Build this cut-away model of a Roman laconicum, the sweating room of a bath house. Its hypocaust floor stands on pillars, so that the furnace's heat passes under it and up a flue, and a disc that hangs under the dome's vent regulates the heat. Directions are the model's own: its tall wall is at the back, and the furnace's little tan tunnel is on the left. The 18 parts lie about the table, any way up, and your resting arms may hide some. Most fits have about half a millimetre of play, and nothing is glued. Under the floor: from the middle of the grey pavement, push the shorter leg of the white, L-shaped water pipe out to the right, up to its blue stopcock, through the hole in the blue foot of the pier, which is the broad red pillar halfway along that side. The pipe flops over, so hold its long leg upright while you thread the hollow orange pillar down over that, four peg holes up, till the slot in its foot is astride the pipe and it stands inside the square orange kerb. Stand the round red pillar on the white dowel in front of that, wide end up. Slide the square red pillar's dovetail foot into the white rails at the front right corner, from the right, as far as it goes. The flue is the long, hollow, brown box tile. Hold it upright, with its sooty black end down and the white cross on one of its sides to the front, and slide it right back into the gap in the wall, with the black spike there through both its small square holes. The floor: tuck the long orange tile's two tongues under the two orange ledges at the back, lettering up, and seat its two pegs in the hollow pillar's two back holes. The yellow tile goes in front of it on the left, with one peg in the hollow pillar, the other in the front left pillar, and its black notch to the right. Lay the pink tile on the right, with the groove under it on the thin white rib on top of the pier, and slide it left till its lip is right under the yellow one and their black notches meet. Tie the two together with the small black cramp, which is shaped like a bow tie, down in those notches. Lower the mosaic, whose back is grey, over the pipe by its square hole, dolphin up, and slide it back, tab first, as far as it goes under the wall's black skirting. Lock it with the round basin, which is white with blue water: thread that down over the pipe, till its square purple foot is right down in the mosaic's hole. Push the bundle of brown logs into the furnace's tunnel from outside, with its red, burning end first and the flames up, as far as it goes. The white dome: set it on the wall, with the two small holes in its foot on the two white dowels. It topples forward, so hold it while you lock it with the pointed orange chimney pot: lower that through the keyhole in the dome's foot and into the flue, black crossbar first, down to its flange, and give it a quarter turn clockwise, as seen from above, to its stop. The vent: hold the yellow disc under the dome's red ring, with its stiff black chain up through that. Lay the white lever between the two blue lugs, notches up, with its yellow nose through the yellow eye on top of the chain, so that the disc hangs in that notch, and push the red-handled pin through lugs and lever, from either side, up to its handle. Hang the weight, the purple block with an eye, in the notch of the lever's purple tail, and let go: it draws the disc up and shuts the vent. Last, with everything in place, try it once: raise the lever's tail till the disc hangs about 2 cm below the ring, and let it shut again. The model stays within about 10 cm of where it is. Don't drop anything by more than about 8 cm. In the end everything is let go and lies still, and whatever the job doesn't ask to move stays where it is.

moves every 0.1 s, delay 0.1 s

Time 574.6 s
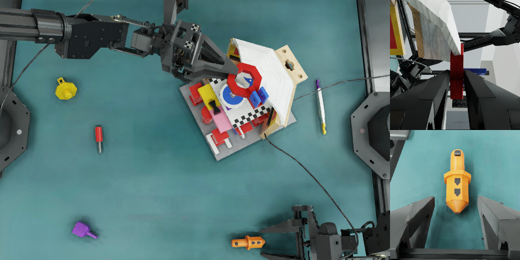C578 R544694231409541496495500600042 L526640307595501469500400499012

R497508508
R499509508
R499509509
R499508509
R499509509
R499509509
R499509509
R499508509
R499508509
R499508509
R499508509
R499508508
R499508509
R499508509
R499508509
R499508509
R499508509
R499508509
R499508509
R499508509
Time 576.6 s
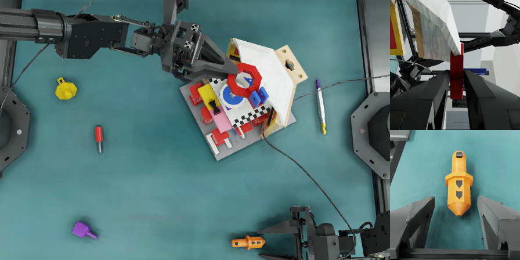C578 R544695231409541496496499600042 L526640307595500469500400499012

R499506508
R500504505
R501502503
R501503504
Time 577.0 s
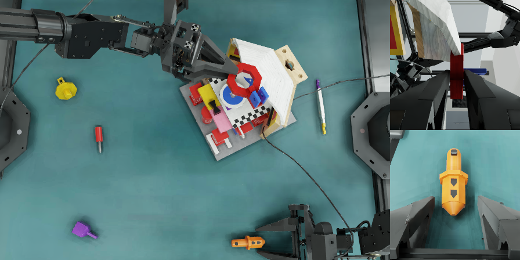C578 R543696232409541497496498600042 L526640307595500469500400499012

R501503503
R501503503500500499460
R502502503500500499460
R501502503500500500473
R501503504501501499479
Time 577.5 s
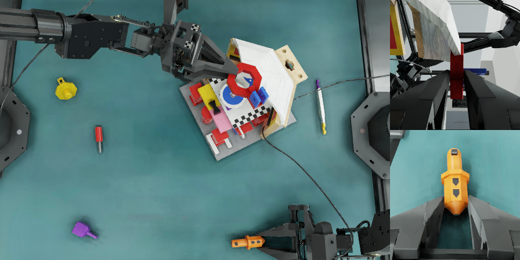C578 R543696232409541497496499600022 L526640307595500469500400499012

R501503504501501499479
R501502504501501500479
R501491504
R501481503
R501469500498499500490
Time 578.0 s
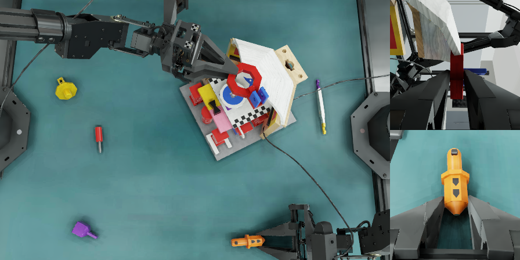C578 R543694232409541498497498600022 L526640307595500469500400499012

R501463498496499501490
R500451491490498502490
R500441485484498503490
R499430479478496505490
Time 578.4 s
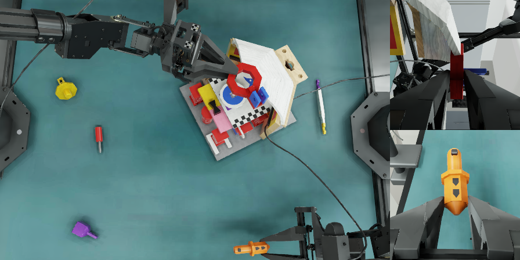C578 R543678229408539492495509599022 L526640307595500469500400499012

R499424476476495506490
R500420475476494507490
R500419475476493507490
R500418478477493507490
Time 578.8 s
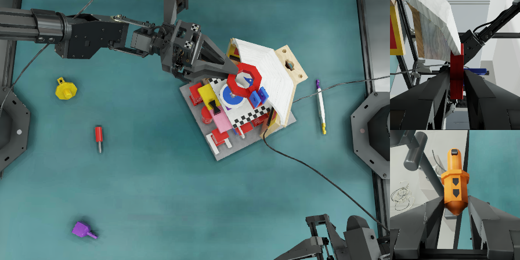C578 R542653221407528477488536592022 L526640307595500469500400499012

R502418478478493508490
R503416481479494508490
R503415483480494508490
R497416493481497508490
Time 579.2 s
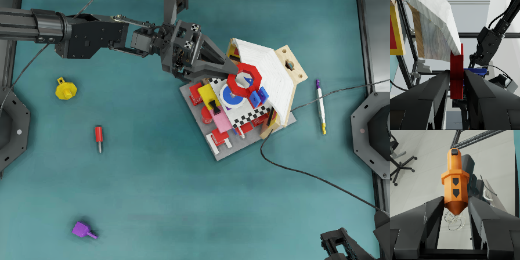C578 R543625215407513466479558579022 L526640307595500469500400499012

R492417501482500508490
R475435524486511505490
R462451542489520501490
R455468557492526498490
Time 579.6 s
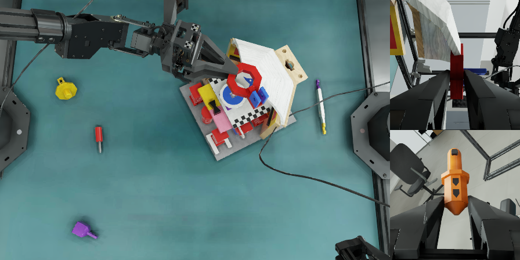C578 R536603221403502474483571569022 L526640307595500469500400499012

R455479563493528496490
R459489565494528493490
R463492567494528492490
R470495570494528491490
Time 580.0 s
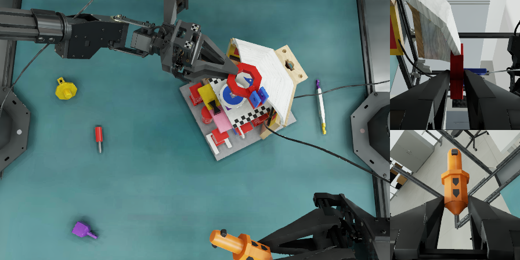C578 R521598245401509509513576563022 L526640307595500469500400499012

R474498572493528490490
R480501574492528488490
R485503575491528487490
R492506576489527486490
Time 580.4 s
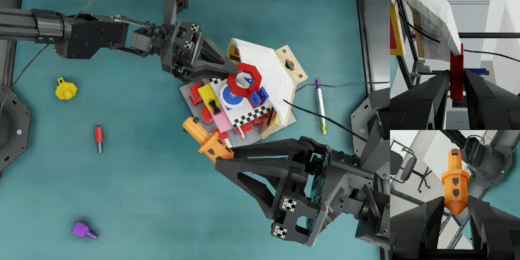C578 R514599272413526542545577545022 L526640307595500469500400499012

R497507576488527485490
R504510575485526483490
R509512573483525481490
R516512570478523481490
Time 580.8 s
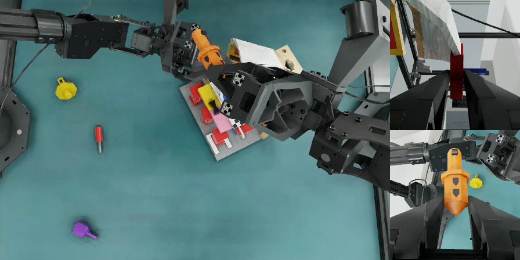C578 R515603300440551561571569512022 L526640307595500469500400499012

R520513566475522481490
R524508559471517483490
R526506552468513485490
R526498543467506489490
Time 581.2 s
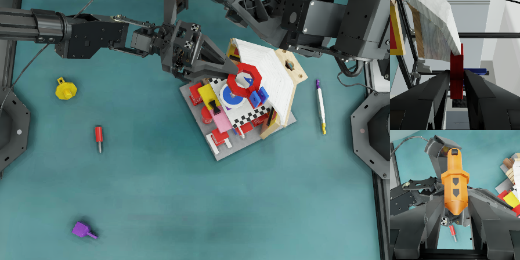C578 R524608323471582549584546472022 L526640307595500469500400499012

R527491538467501493490
R527481532469495499490
R528475530471491504490
R533470527475485509490
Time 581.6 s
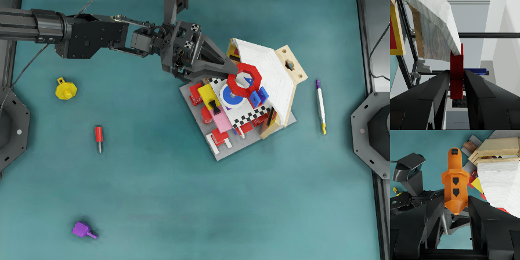C578 R535604336477597512587526458022 L526640307595500469500400499012

R537466525478482512490
R537479512481485509490
R536495500482488504490
R519515489485493501490
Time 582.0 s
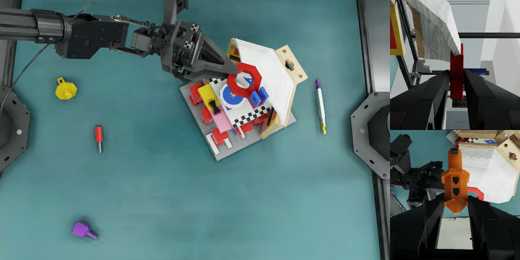C578 R549597343470594482591523466022 L526640307595500469500400499012

R508528486488499499490
R497539488492504500490
R493547492493507501490
R491550495495507502490
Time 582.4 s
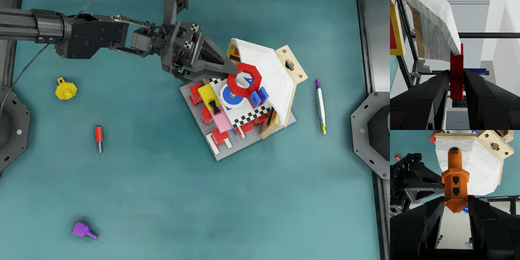C578 R551611340471591470590515459022 L526640307595500469500400499012

R492550496496507502490
R494540496497506501490
R495530497498504501490
R496514496
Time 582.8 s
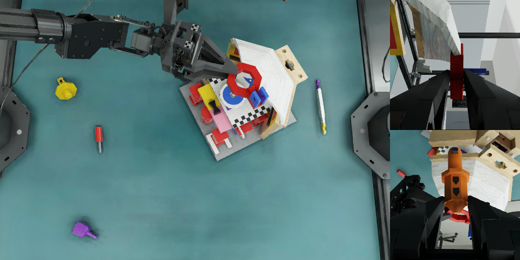C578 R550627340470590469586512451022 L526640307595500469500400499012

R497504497
R497498496
R497497496
R497497496
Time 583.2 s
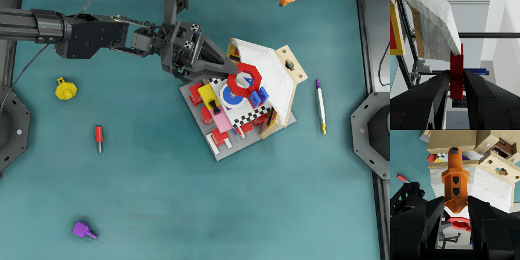C578 R549629340469590469586512450022 L526640307595500469500400499012

R497497496
R497497496
R497496496
R497497496
R498498498
R498498498
R498498498
R498498498
R498498498
R499499499
R499499498
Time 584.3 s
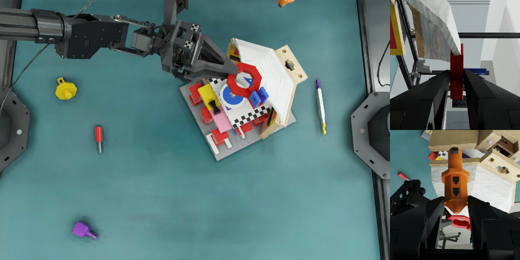C578 R549628339469590469586513450022 L526640307595500469500400499012

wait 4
L501499502
L502496505501501500490
L502498506
L502499507501501500490
L501502507501502501490
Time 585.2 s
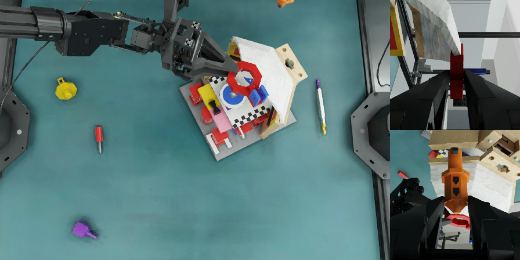C578 R549628339468590469586513451021 L525640309595501468501400499012

L501504507
L502503505
L503504503
L503504501
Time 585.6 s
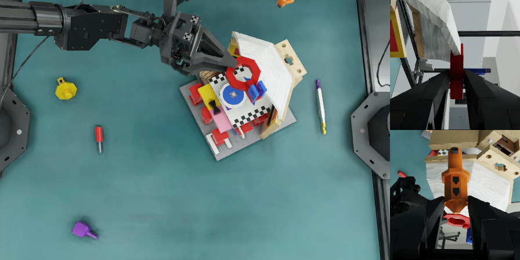C578 R549628339468590469586513451021 L525639310594502467501400498012

L503504501
L502505501
L501506500499500502490
L500506500
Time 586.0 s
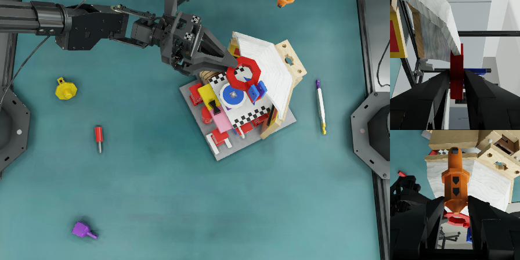C578 R549628339468590469586513451021 L525640310594502467501400498012

L501505501
L501505501
L501505501
L501504501
L501505501
L501505501
L501505501
L501504501
L501504500
L501505501
L501504501
L501505501
L501505501
L501505501
L501504501
L501505501
L501504501
L500504501
L501504501
L501504501
L501504501
L501504501
L501504501
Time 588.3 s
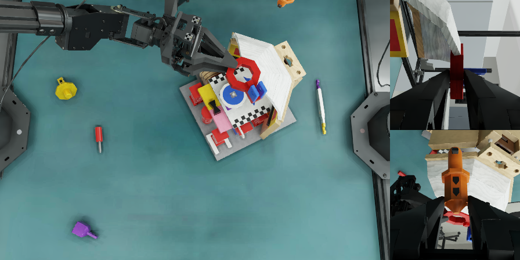C578 R549628339468590469586513451021 L525640310594503467502400498012

L500502500
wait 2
L500503500
L499507500
L499508499
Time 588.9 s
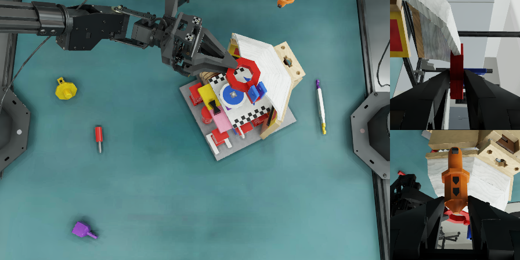C578 R549628339468590469586513451021 L525641310594503467503400499012

L498507499
L498505499
L498503499
L498504499
